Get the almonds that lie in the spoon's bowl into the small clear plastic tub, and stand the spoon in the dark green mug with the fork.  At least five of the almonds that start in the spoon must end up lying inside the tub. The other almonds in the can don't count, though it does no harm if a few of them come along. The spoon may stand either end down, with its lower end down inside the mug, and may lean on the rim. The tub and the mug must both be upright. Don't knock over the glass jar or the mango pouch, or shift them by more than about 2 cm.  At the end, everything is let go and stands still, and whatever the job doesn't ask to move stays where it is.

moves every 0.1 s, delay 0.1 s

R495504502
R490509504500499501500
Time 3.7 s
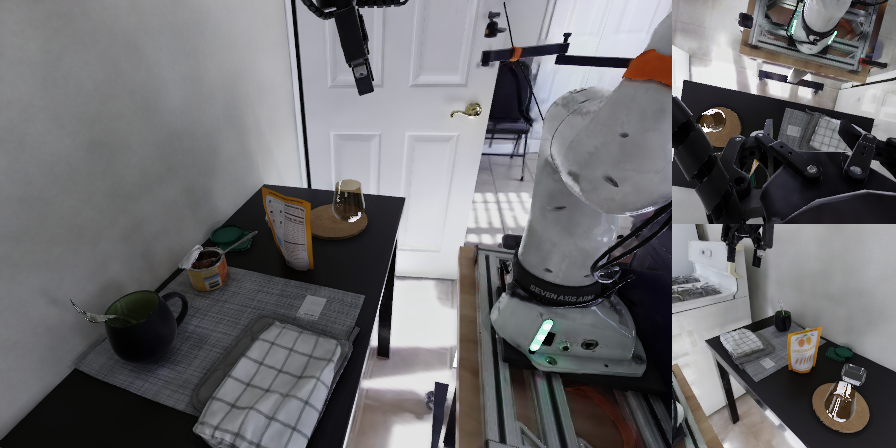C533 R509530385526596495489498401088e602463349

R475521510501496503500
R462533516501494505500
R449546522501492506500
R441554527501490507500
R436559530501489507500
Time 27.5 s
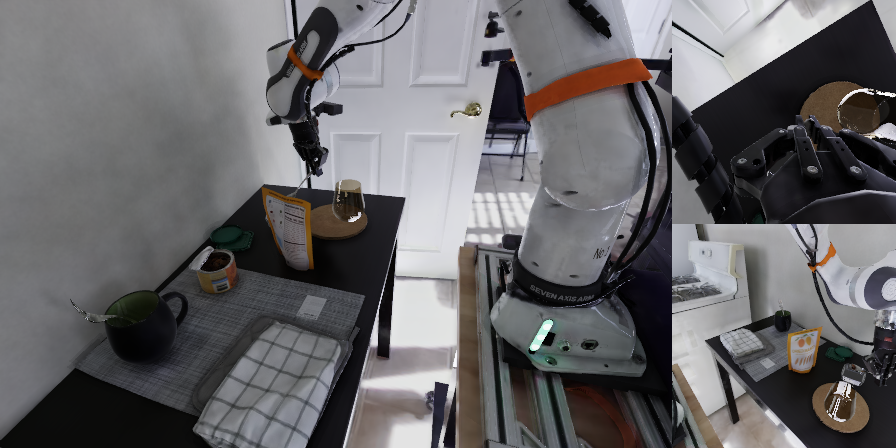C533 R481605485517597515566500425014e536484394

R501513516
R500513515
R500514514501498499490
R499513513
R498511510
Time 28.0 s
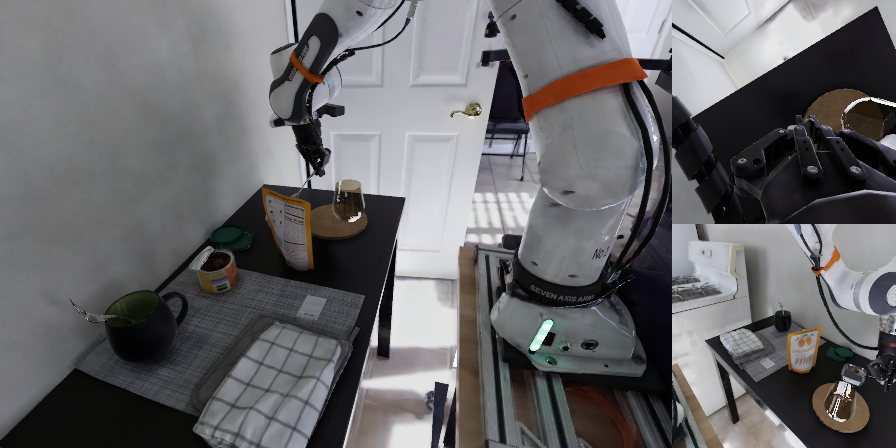C533 R482607488517597515567500426014e536486396

R497509508
R496508506
R496507505
R497507504
R498505503
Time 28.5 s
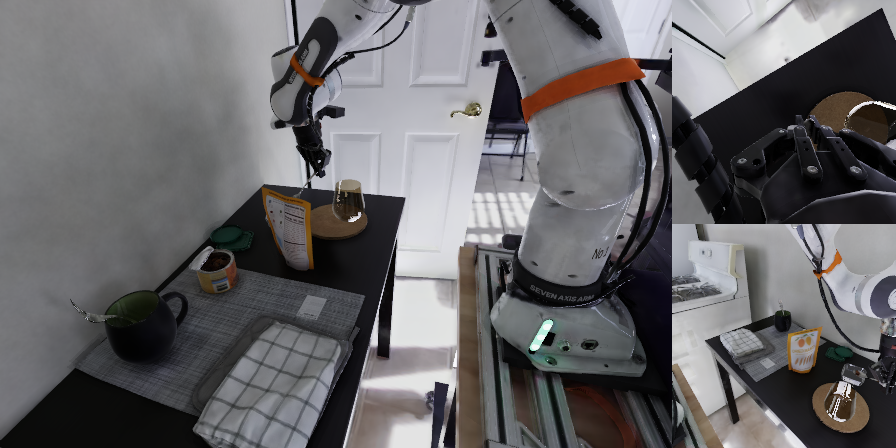C533 R482609490517597516568500426014e535487397

R499503502
hold
hold
R501498500
R501498499
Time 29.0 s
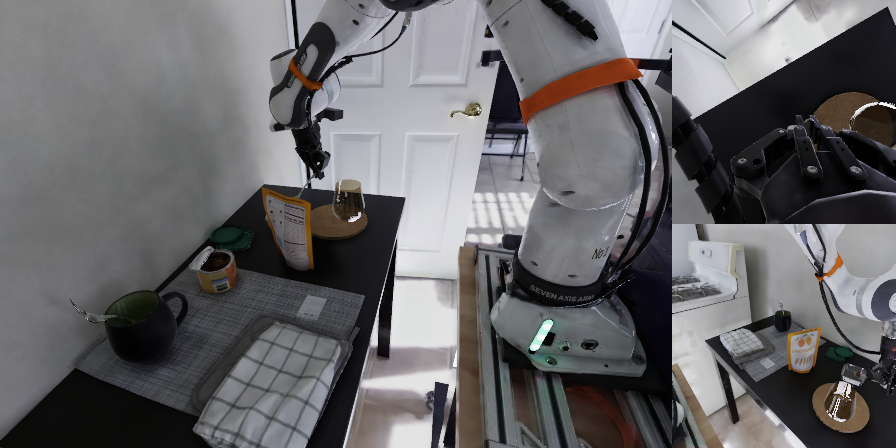C533 R481610491518597516568500427014e534489398

R501499499
R501499498
R501499498
R501499498
R501499498
R501499498
R501499498
R501499498
R501499498
R501499498
R501499498
R501499498
R501499498
R501499498
R501498498502500498490
R500496498503500496490
R499492498508500491490
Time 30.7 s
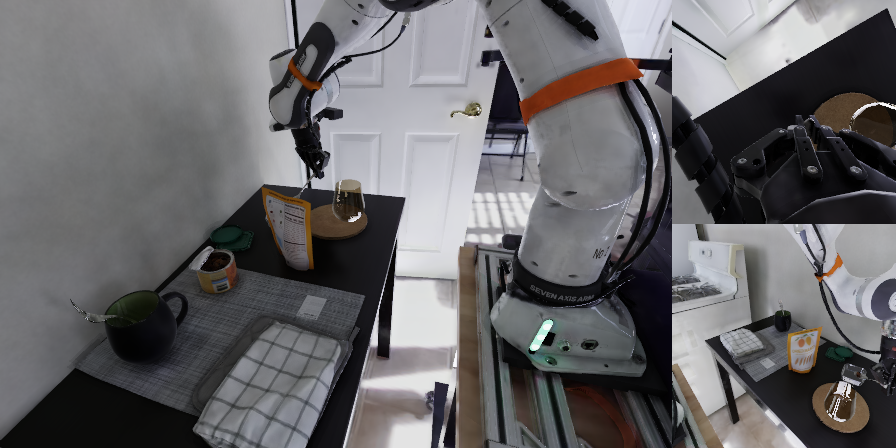C533 R481610490518597517568500427014e533489397

R497488498513500487490
R495485497516501484490
R493484496518501482490
R492485497517501484490
R492486500516501485490
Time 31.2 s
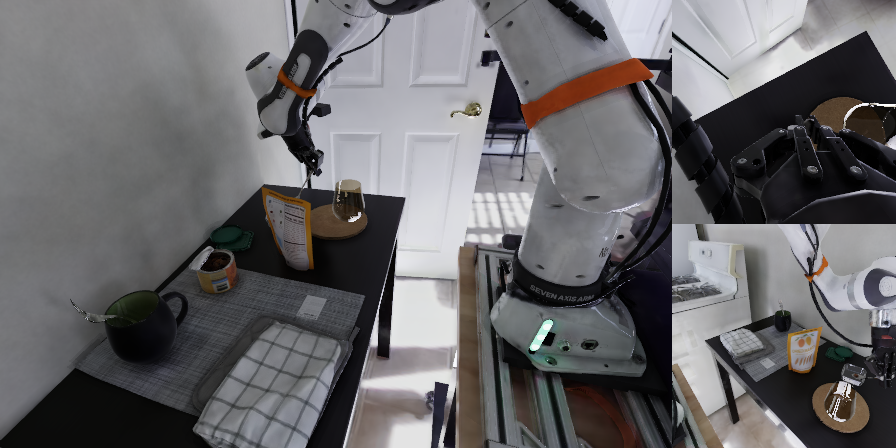C533 R479605487532590529569499428014e528488391

R492488503515501486490
R492489506515501487490
R489489507516501487490
R488490506516501487490
R485490505516501487490
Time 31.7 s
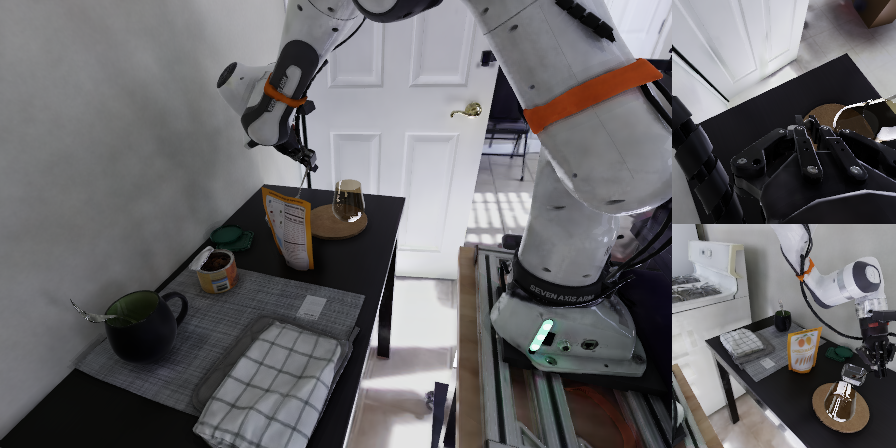C533 R478600483546579541569498428014e523490384

R484490504516501487490
R485492506515500489490
R486494507514500490490
R489496510511500493490
R492498512509500496490
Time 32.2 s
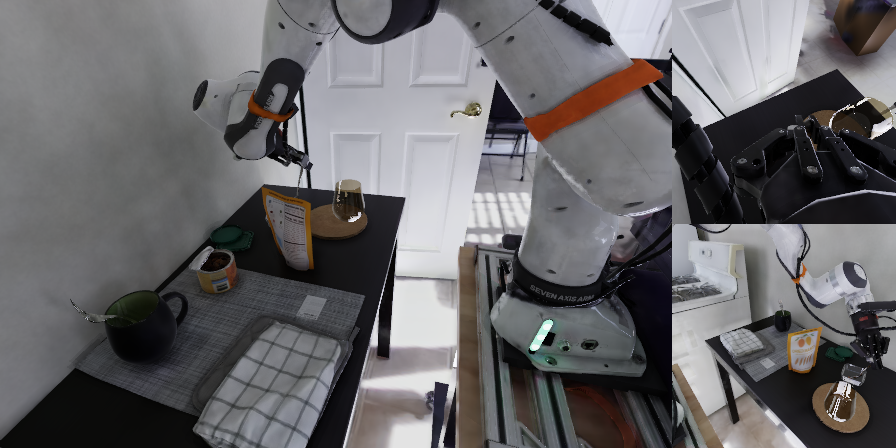C533 R474597480556567550569497427014e518494379

R493499514507500498490
R495498514506500498490
R495498512506500498490
R494499511506500498490
R494501509505500499490
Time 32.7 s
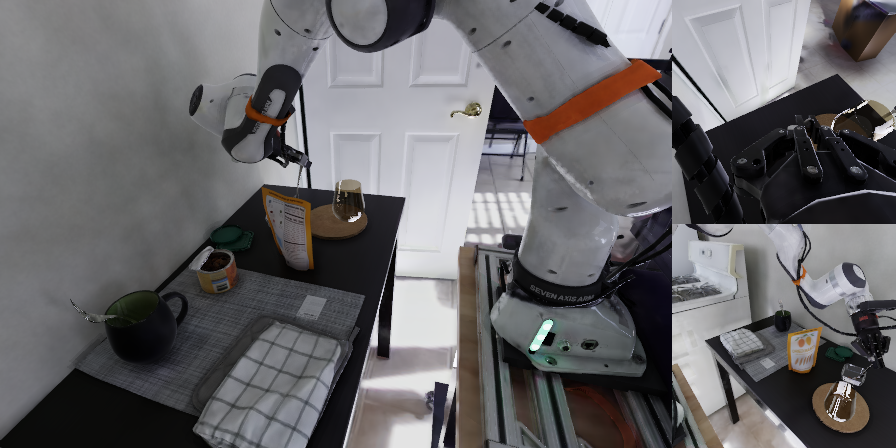C533 R474596481557564552568498427014e516495379

R496503506503500499490
R498502503
hold
hold
hold
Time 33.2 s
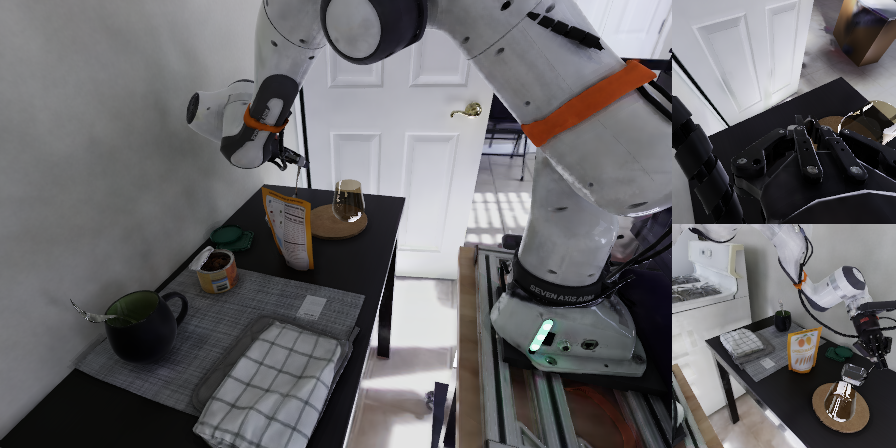C533 R472597483558561555569500427014e514498379

hold
hold
R501500498
R500500498
R500500497
R500500498
R500500498
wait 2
R501499499
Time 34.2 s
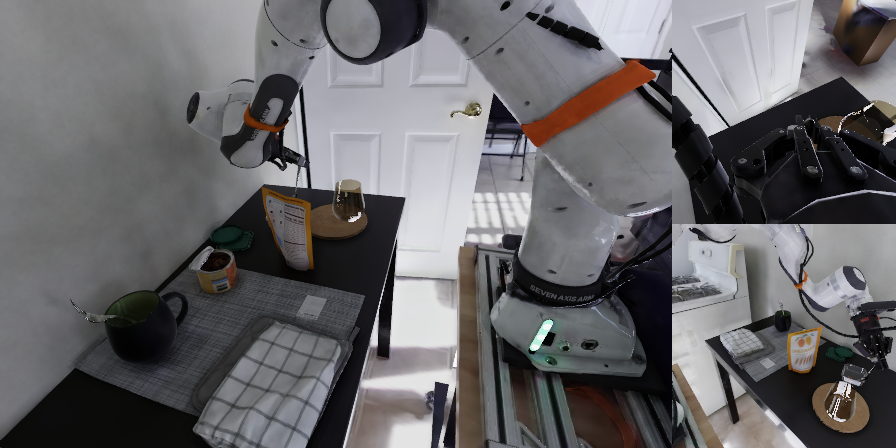C533 R472597483558561554568500427014e514498379

R501499499
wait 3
R501500499
R502500499
R500497494499501501490
R498493488498502502490
R494486474494505507490
R491480462491509511490
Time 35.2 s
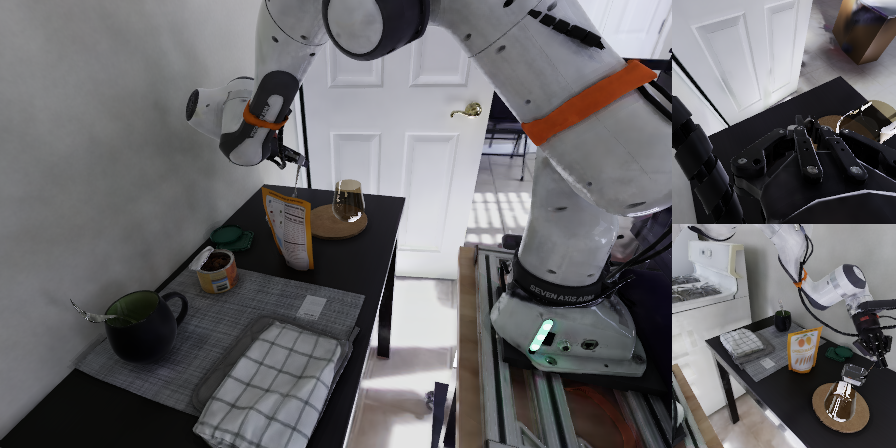C533 R472595482558562553568500427014e516496379

R487475445485513518490
R484472435482515524490
R483471428480517528490
R484470426480518530490
R486472424481519532490
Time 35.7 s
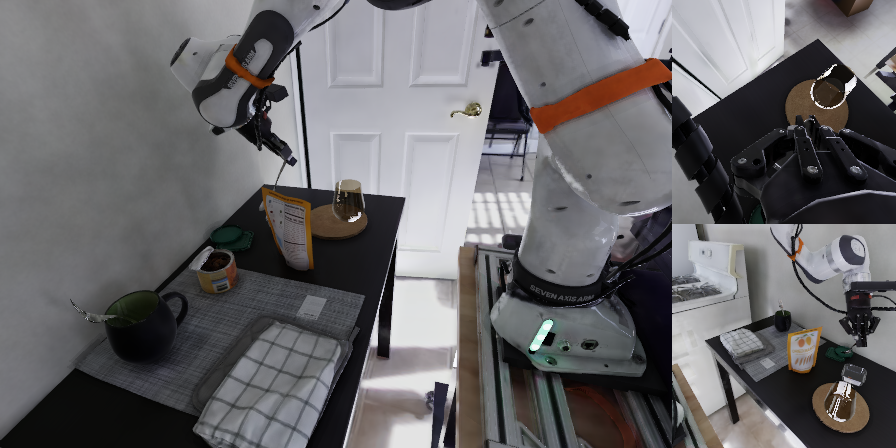C533 R465586462547582532556501417014e525485377

R485474424482519533490
R484479423484519535490
R484482421485519535490
R488494415487518534490
R491504410488517533490
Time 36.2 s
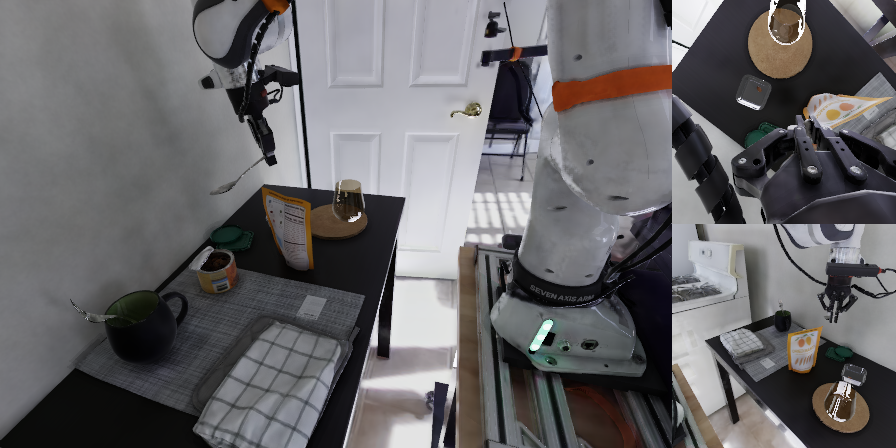C533 R457575434512599505538500408014e544469371

R496521409491514529490
R501533411492511524490
R505546417494508519490
R506553424495506515490
R506554436497504511490
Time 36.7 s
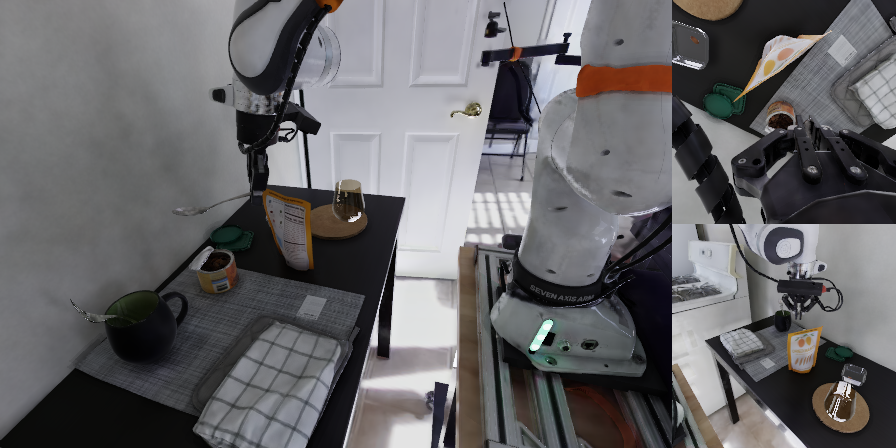C533 R454585398481598493529499404014e560462363

R505553446498502509490
R502541465499501507490
R498532480500501505490
R495520496501502503490
R492511505501502502490
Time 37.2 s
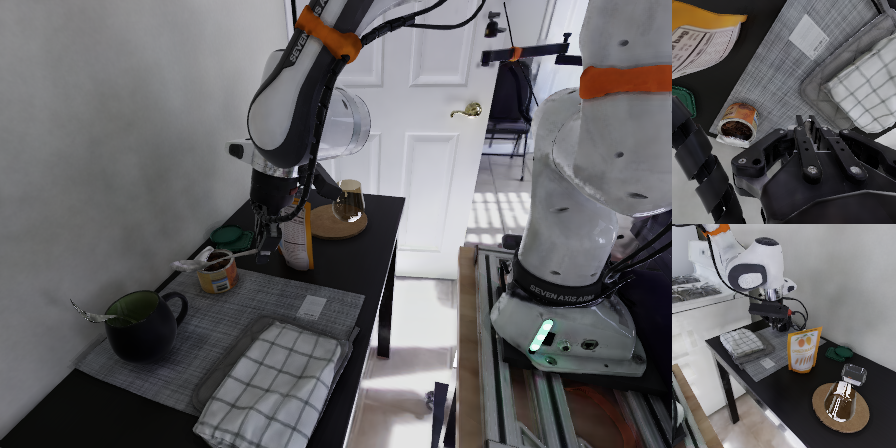C533 R458600377473596490529498404014e558462359

R491506510501503502490
R491504510501503502490
R491504510500503502490
R491505509
R492505508
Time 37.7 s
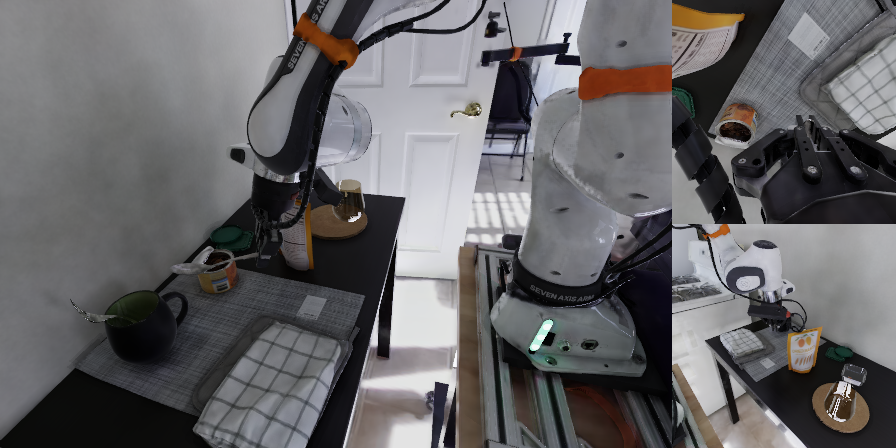C533 R458601377471595491528499404014e557463359

R492504507
R493503505
R495501502
R498500500
hold
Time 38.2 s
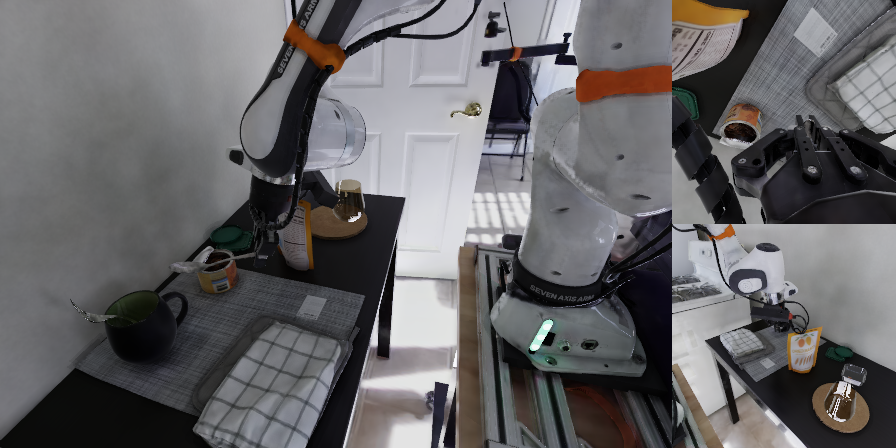C533 R456603379471595491527499404014e554464360

R501498499
R501498500
R501498500
R502498500
R502499500
R502499499
R502499499
R502499499
R502499499
R502499499
R502499499
R502499499
R502499499
R495492502501498499490
R489485505502496498490
R481475511504491493490
R475467516506488489490
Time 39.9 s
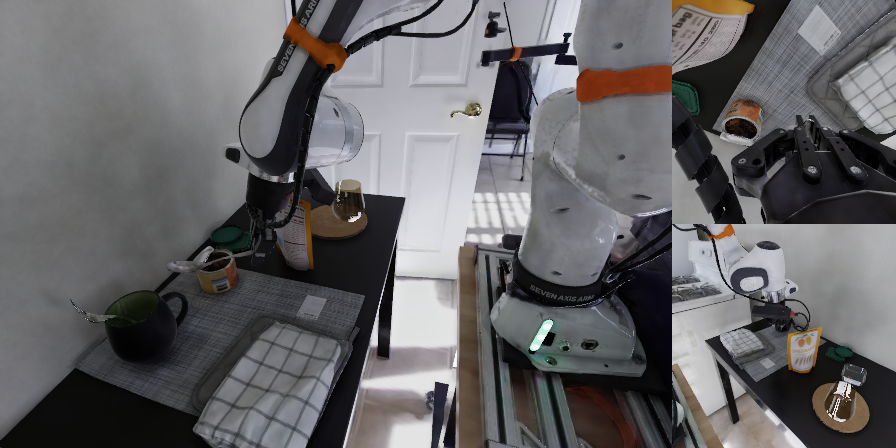C533 R454601379471595492531501405014e554464360

R470462520509484483490
R467461522512481479490
R465464520515480477490
R462470519517479476490
R458478515519479475490
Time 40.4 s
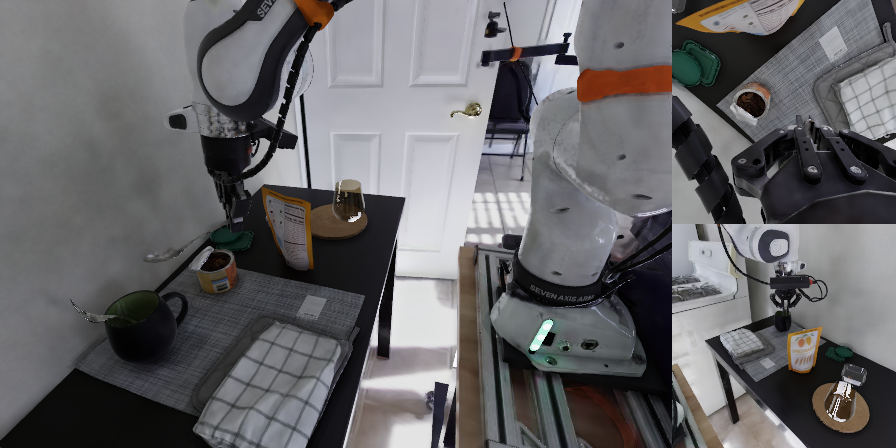C533 R446584383492600498556503417014e553464360

R455483513521479476490
R451487508523478477490
R449488505524477478490
R449490500525476480490
R449492497526476481490
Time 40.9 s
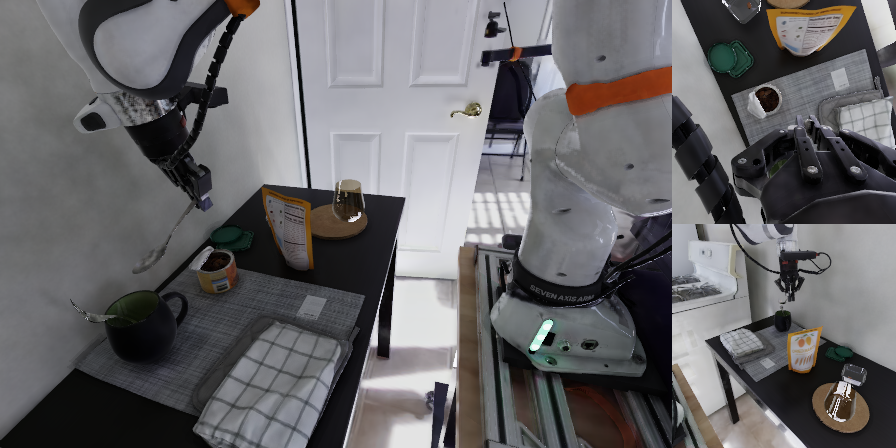C533 R435573383515596524579503439014e538471357

R450495493527476483490
R451497489528477485490
R453499485529477487490
R455500481529477489490
R460500480528479492490
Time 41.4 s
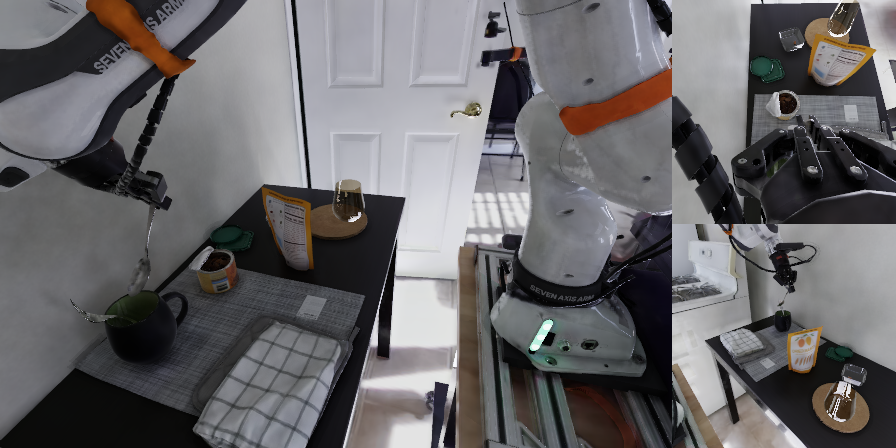C533 R421568376518579558595501470014e524482347

R464499481526481494490
R472498488520486497490
R477497494515490499490
R483498503510495500490
R488498508507498500490
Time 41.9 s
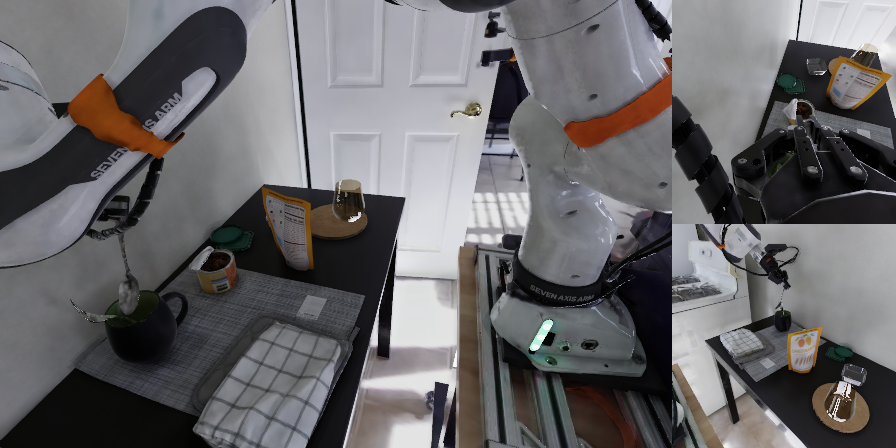C533 R412567367507562578600499492014e519489338

R490500510506500500490
R491502509505500501490
R492503507505500501490
R492504506505500501490
R493505505504501501490
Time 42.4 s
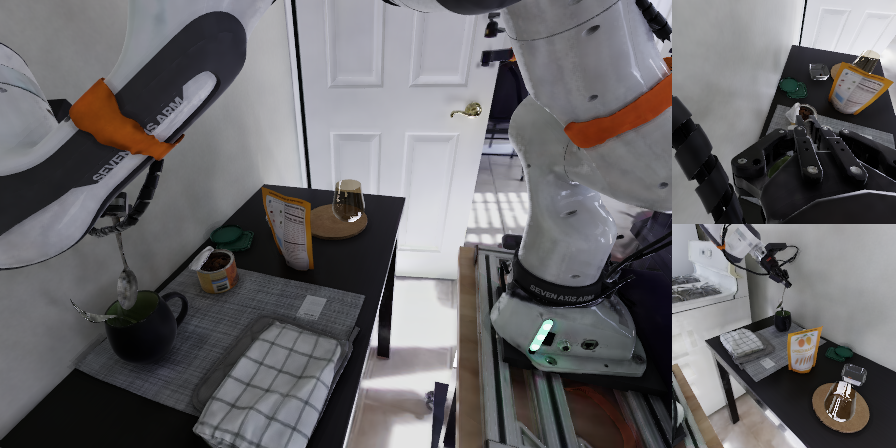C533 R411566368506560580600499494014e518490338

R495504503503501501490
R497502501
hold
hold
R501498499
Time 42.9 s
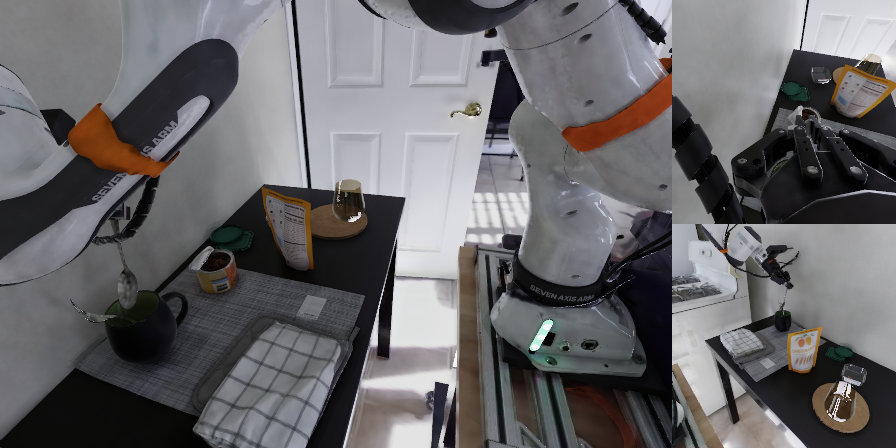C533 R409567369506557582600499493014e516492337

R502499499
R502500499
R502500500
R502500500
R502500500
R502500500
R502500500
R502500500
R502500500
R502500500
R502500500
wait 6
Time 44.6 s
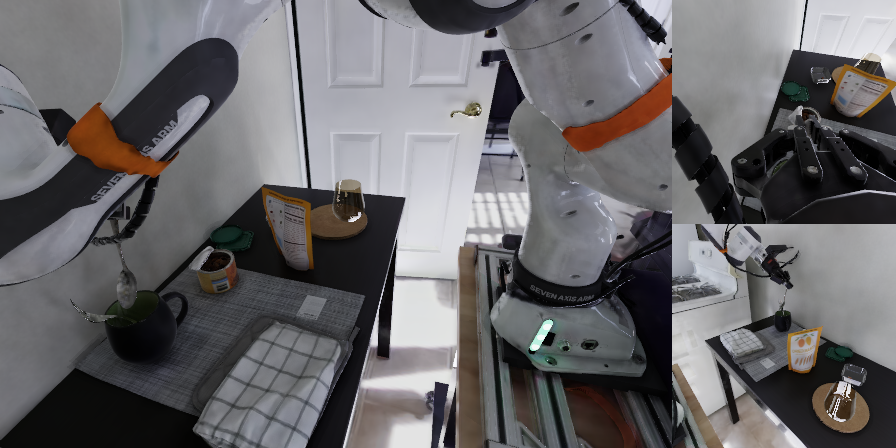C533 R409567369506557582600500493014e517492337

hold
hold
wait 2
R500505500
R500509500
R501520500
